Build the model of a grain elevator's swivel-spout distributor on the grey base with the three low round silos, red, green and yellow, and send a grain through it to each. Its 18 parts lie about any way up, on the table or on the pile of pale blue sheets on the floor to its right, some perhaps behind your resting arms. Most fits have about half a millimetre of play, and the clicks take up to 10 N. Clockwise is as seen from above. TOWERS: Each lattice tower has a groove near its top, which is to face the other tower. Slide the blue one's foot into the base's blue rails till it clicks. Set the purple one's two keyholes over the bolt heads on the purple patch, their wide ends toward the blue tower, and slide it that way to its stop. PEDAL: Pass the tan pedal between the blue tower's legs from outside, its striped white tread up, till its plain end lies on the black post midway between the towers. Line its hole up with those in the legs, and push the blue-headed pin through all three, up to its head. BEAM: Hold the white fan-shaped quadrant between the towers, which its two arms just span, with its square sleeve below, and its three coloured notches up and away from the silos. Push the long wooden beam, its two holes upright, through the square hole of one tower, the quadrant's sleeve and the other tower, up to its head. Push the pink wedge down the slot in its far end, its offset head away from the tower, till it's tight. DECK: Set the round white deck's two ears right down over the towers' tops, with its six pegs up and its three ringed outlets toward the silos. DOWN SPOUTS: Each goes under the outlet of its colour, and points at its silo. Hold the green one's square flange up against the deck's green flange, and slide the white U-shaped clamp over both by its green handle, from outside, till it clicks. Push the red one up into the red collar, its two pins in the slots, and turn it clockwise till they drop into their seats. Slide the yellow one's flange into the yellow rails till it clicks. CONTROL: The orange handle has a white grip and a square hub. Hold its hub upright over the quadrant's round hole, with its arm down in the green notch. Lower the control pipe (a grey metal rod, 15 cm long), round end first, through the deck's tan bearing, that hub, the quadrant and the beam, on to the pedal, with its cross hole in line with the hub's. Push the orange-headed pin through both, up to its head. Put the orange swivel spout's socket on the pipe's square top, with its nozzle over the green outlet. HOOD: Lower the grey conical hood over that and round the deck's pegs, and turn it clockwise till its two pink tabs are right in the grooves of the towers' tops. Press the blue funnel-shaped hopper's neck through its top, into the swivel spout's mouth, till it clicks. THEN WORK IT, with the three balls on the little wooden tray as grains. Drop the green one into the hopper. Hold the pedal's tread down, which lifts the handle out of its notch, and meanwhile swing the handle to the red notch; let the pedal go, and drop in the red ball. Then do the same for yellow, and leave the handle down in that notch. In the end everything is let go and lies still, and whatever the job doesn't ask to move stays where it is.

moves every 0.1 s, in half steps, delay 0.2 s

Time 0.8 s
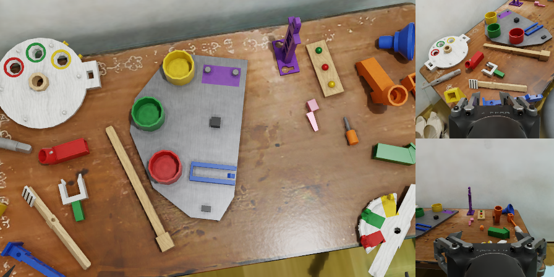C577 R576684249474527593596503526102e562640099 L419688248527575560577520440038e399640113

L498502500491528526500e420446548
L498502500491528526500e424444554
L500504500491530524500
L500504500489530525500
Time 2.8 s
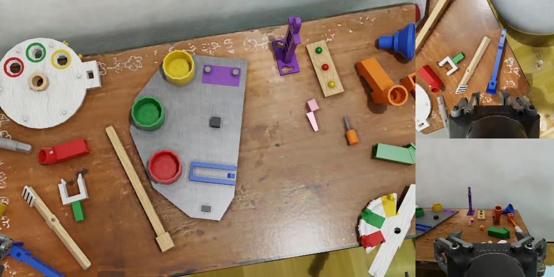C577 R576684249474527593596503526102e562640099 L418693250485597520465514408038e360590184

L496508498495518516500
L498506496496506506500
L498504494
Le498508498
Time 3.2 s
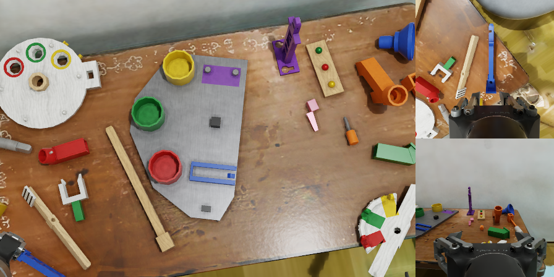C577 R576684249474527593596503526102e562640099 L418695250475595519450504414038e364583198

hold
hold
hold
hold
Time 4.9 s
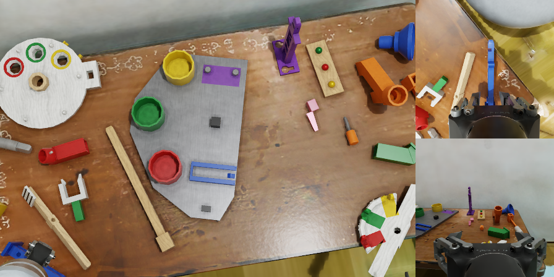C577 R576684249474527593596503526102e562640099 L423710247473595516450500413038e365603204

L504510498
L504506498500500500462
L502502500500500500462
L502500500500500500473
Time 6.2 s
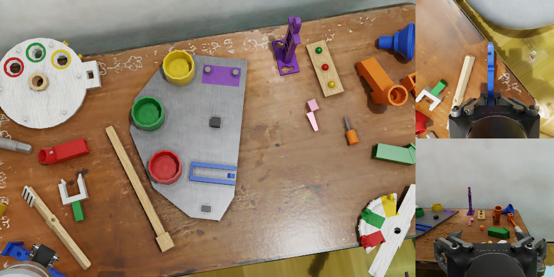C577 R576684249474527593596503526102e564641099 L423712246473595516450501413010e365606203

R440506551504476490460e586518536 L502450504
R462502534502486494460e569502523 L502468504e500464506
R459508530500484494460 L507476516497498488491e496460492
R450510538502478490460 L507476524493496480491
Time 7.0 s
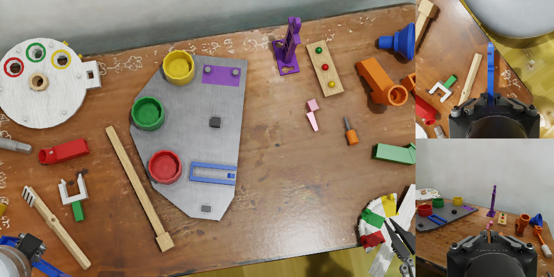C577 R559687263455530584586490550003e583648112 L426701249487599510453502412010e362598197

R444510545503476488500 L537466516495494478491
R442514547501474488500 L551466510493494474491
R448510543502476490500 L550468508495494476491
R454510542503476488500 L553476519495494478491
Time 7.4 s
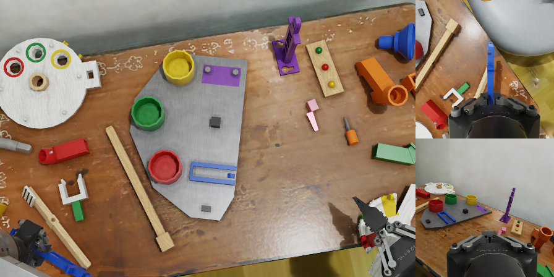C577 R548690272443533575575483564000e593654125 L434695250504600504457505410010e362596195

R452514540503476488500 L561482527495494476491
R452512542503476488500 L564484533495496476491
R454512540502476490500 L562486531493496476491e512490537
R456512540504476490500 L564488533493494478491e514490541
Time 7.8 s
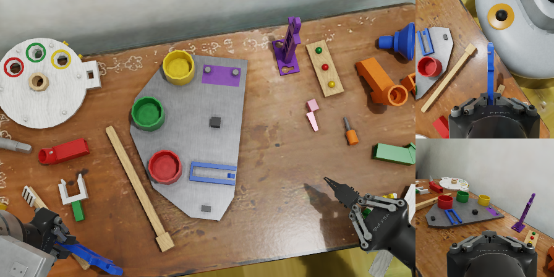C577 R538692279434537566561476575000e600659140 L447690253521598500462508408010e363595198

R458514540503476488500 L562492533495494480491
R471508527502486492500 L541496520497498486491
R473506529502486492500 L543496520495498486491
R467516530502480490500 L559494525493496480491
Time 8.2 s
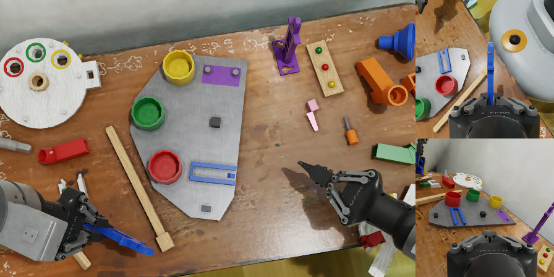C577 R530695286428541555547471583000e603662156 L459688259536593496466509406010e365595205

R462514538504476490500 L570496533495494478491
R475508527502486494500 L541500522497496486491e513492529
R475508529502486492500 L543500520495498486491e518490533
R469516530502480490500 L553500525493496482491
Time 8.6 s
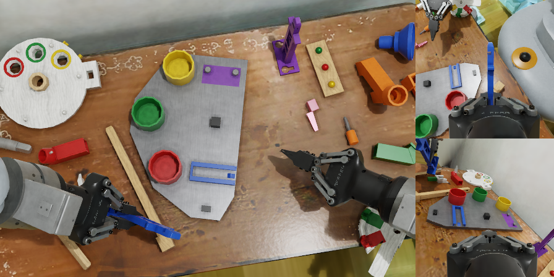C577 R524698291424545546534467588000e603664169 L471687263547588494470510405010e368597211

R464512538504476490500 L566502531493494480491
R477508527502486494500 L541504520495496488491
R477508529502486494500 L545504520497496486491e520496531
R471516529502480490500 L559504527495496480491e526498539
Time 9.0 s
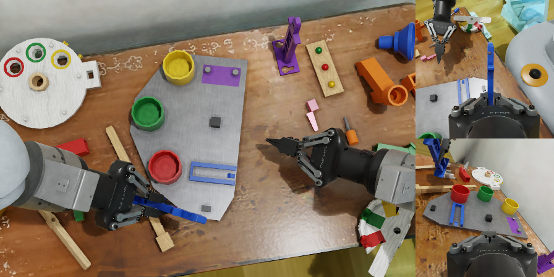C577 R518700296421550536520465591000e601665182 L482687267557581491473509404010e372597218

R466514538503478488500 L563510529493496478491
R477506527502486492500 L539508522495496486491
R479508529502484494500 L541510520495496486491e524502531
R476516533502478490500 L559506527493494478491e534504540
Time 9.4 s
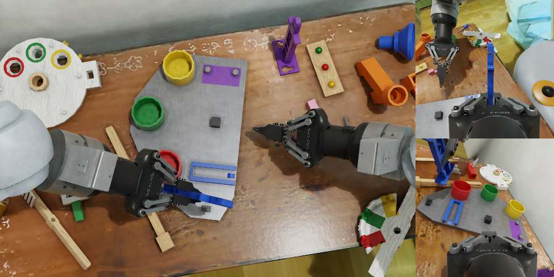C577 R513703301421555527506463593000e598664195 L493688271568573490477508403010e377599225

R470516539501478488500 L559516527493494478491
R468514544503476488500 L557524529491494474491
R468518546503474488500 L559524525491494472491e544530542
R474514541502478490500 L545522524493494478491e542512538
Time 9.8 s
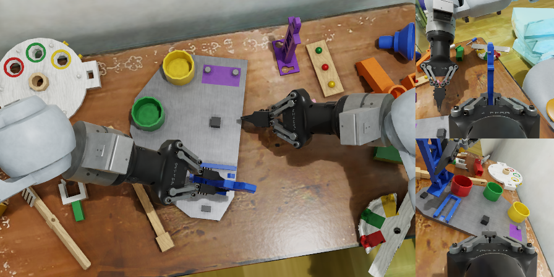C577 R508707307421560516489462592000e592662208 L505689275579561489481507402010e383602232

R489506525500490494500e490472547 L531528519493494482491
R500502510e511480517 L527526519493494480491
R506504502 L525526513493496482491e535524524
L519516513495496486491e535504526
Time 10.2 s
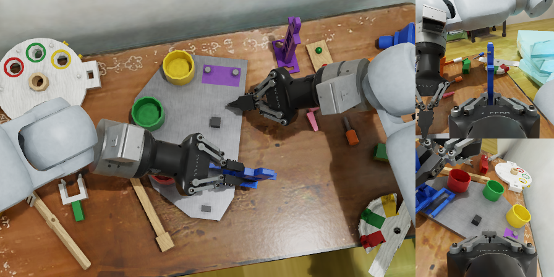C577 R503708313423564507476461589000e586658221 L514693279588546489486504401010e390607238

L508520510497496488491
L504520508497496488491
Re514488503 L504520504496498490491e525510517
Re516486503 L506512506496498490491e529498521
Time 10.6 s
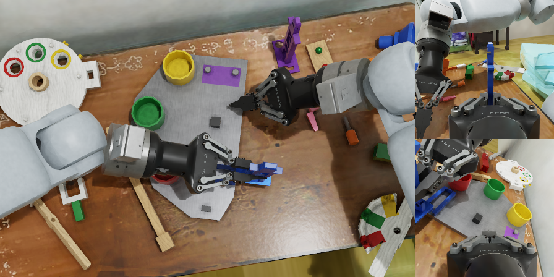C577 R504709313424564507476462589000e588657221 L518697280593535490489502401010e396611242

R504504498 L502514504498498494491
L500516504498498494491
L504512504498498492491
L504508504498498494491e518508509
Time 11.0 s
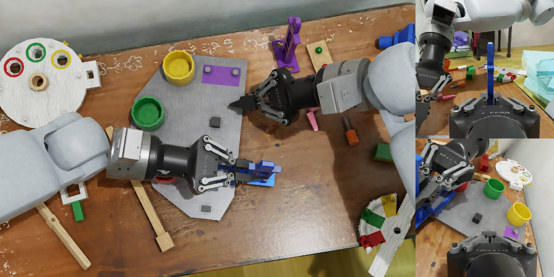C577 R504709313424564507476462589000e589655222 L519699281595529491490500400010e400613244

L502502504e514496509
hold
L498498506
L498498504
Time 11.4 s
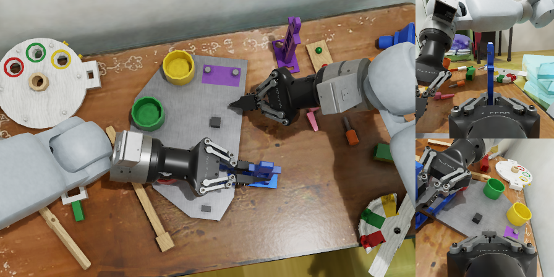C577 R504709313424564507476462589000e589655222 L520701281596526491491499400010e402615245

L500498504
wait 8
R502510500 L496498500500502500491
R504518498 L492496500
R504522496 L488496501500504500491
R502520494500500498500 L488496501
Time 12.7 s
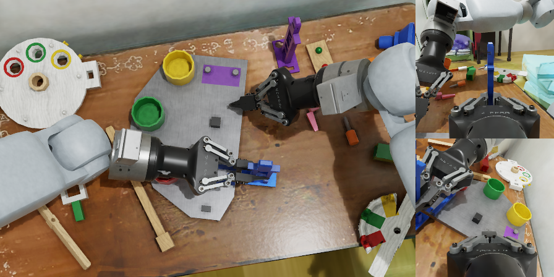C577 R504710313423564507476461589000e589655221 L519700281596526491490499400010e402615245

R502516496 L488498503
R502512494498500498500 L490498502e504488504
R502514494 L494502500e506490506
R504516492e506494504 L496506498
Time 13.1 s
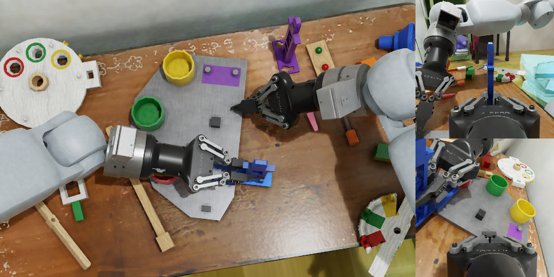C577 R504712312424564508476461589000e589656221 L517700281596525489489499401010e401614245

R504520492496500496500e508492504 L496506498
R508524490496498494500 L494506500
R508522490496498494500 L494508500
R510522490 L494510500
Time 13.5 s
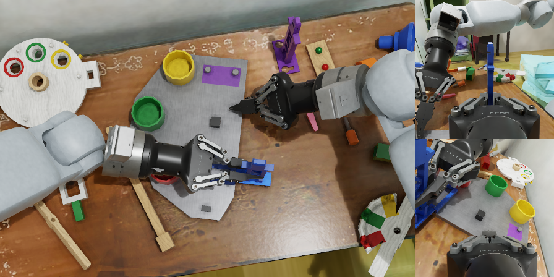C577 R504712312423564508477462589000e590655221 L517700281596525489489499401010e402613246

R510522490 L492508500
R510522490 L492504498500500504491
R510522490 L492504498
R510522490 L492502498
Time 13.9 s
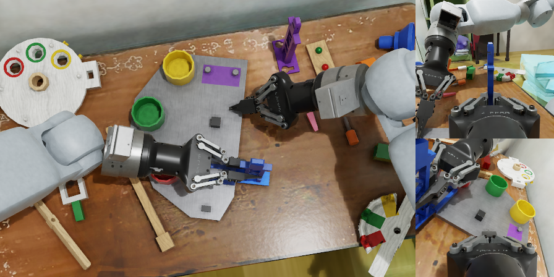C577 R504712312424564508477462589000e590655221 L516700282596526489489499401010e402614246

R510522490 L490502500500500504491
R510522490 L486504501e498488502
R510522490 L486502503
R510522490 L486502501500500504491
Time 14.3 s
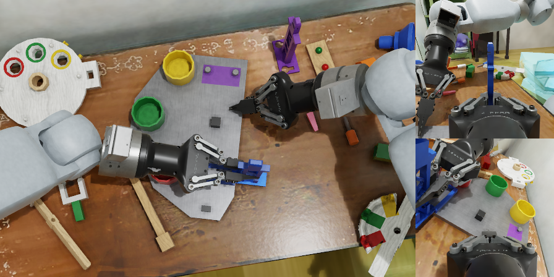C577 R504712312424564508477462589000e590655221 L515701281596528489489499401010e402612246

R510522490 L490502500
R510522490 L494500500
R510522490 L496500500
R510522490 L496500500
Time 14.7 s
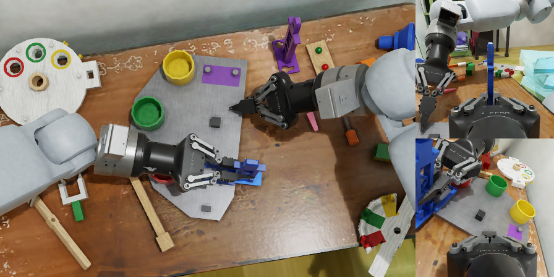C577 R504712312424564508477462589000e590655221 L514701282595529489489499401010e401611246

R510522490 L496500500
R510522490 L496500500
R510522490 L496500500
R510522490
R510522490
R510522490
R510522490
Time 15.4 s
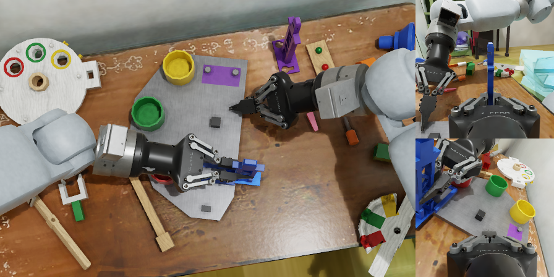C577 R504712312424564508477462589000e590655221 L513701282595529489489499401010e401610246

R510522490
R510522490
R510522490 L492500500
R510522490 L484500503
R510522490 L480500503
R510522490 L480500503
R510522490 L480500503
R510522492 L480500503
R510522492 L482500503
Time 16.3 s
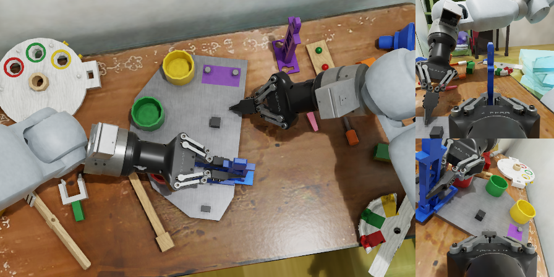C577 R504712312424564507477462589000e590655222 L509701282595530489489499401010e399610245

R510522490 L482500503
R510522490 L480500503
R510522492 L482500503
R510522492 L482500503
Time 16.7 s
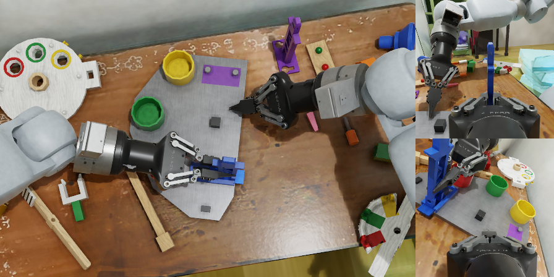C577 R504712312424564507477462589000e590655222 L505701282595530489489499401010e398610244

R510522490 L482500503
R510522490 L482500503
R510522492 L484500503
R510522492 L490500502
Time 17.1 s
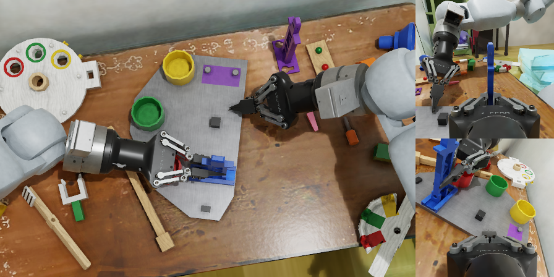C577 R504712312424564507477462589000e590655222 L501701283595530489489499401010e396610243

R510522490 L492502502
R510522490 L494502504
R510522492 L494502504
R510522492 L496504504
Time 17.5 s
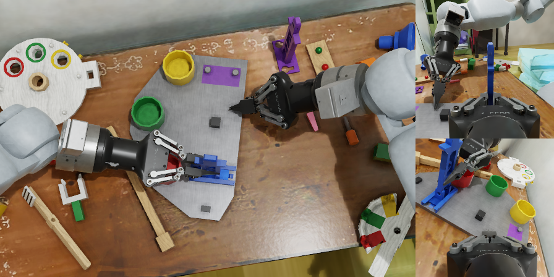C577 R504712312424564507477462589000e590655222 L499701283595530489488499401010e395610242

R510522490 L494504506
R510522490 L492506506500496502491
R510522492 L494506506
R510522492 L494504506
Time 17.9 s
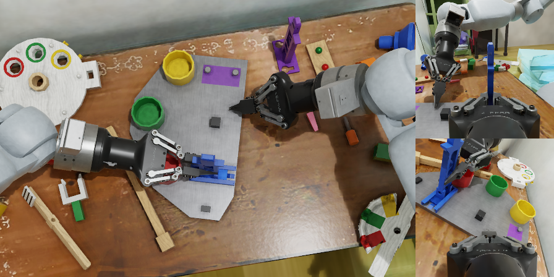C577 R504712312424564507477462589000e590655222 L498701283595529489488499401010e395610242

R510522490 L494504506
R510522490 L494504504
R510522492 L494504504
R510522492 L494504504
R510522490 L494504504
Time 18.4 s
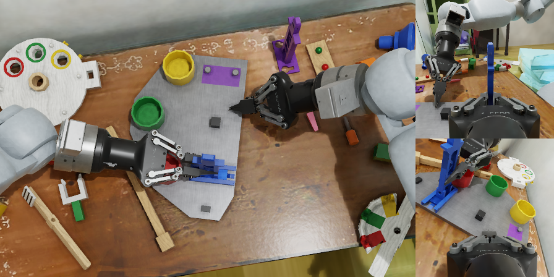C577 R504712312424564507477462589000e590655222 L498701283595530489489499401010e395610242

R510522490 L494504504
R510522492 L494506504
R510522492 L494506504
R510522490 L494504504
R510522490 L494504504
R510522492 L494506506
R510522492 L496502504
R510522490 L498500502500500500491
R510522490 L498500502500500500517
R510522492 L498500502500500500517
R510522492 L500500502502500500514
R510522492
R510522492
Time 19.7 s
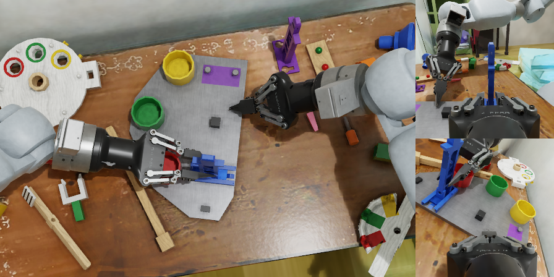C577 R504712312424564507477462589000e590655222 L498701284595530489489500401023e395609242

R510522492
R510522492
R510522492
R510522492
R510522492
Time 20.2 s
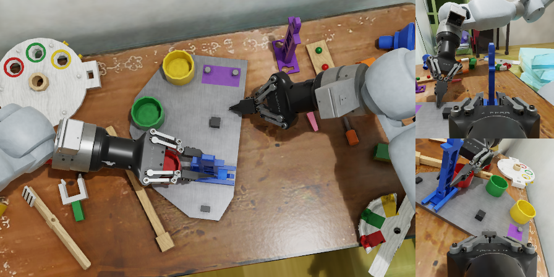C577 R504712312424564507477462589000e590655222 L498701284595530489489500401025e394609241

R510522492
R510522492
R510522492
R510522492
R510522492
R510522492
R510522492
R510522492
R510522492
R510522492
R508502494498500496500 L476494503
R506482496 L454488504
R504464500502498498500 L438486511
R496448508 L441484513
R516440509500512502500 L462490510
R538438506494524502500 L486494509
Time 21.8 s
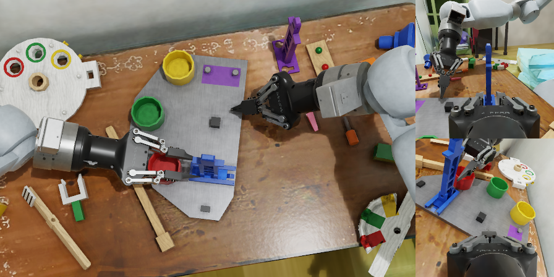C577 R504709311425565506476463590000e592654221 L490699284595530489488500401025e391608239

R540454500494522500500 L500496502
R538456500494524498536 L500496502
R542448500492530500536 L498496502
R534460500496522500529 L498496504e494506494
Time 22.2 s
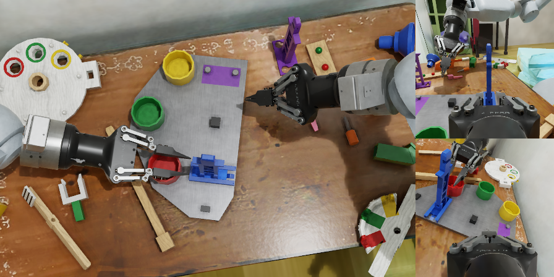C577 R511699312426566515490467594003e598652217 L487698284595530489489500401025e390608238

R534464502494522500510 L498498504
R540458504490532500500 L500498502
R551452512490538498500
R544456508490536498500
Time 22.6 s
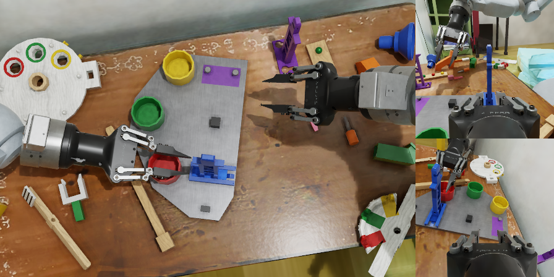C577 R519691313430567525508473596035e604651211 L487698285595530489489500401025e389608237

R537464510490536500500 L498498502
R535468512490536500500 L498498502
R531474513490536498500
R529474517490536498500
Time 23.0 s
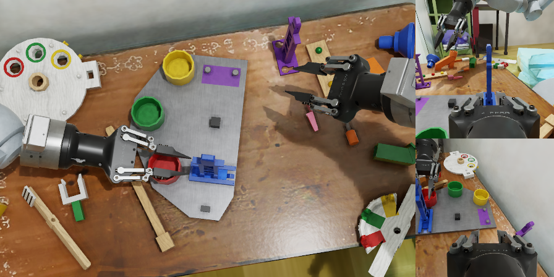C577 R528684315439570537535481592035e609648207 L487698284595530489489500401025e389609237

R523480517490536500500
R551498520484546493500e600248549
R565510521479556489500e562276549
R569512523479560489500e530314547
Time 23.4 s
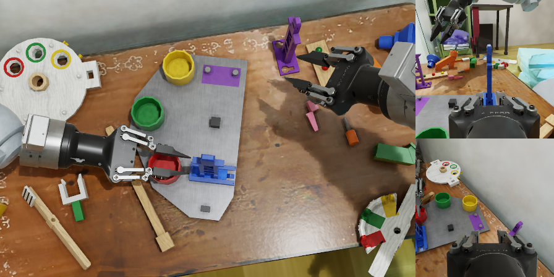C577 R527678318444570544551488585035e617634210 L487698285595530489489500401025e389608237

R565512525479558489500e504356548
R549510526483552489500e486400549
R519502527488542491500
R491500524490536496500
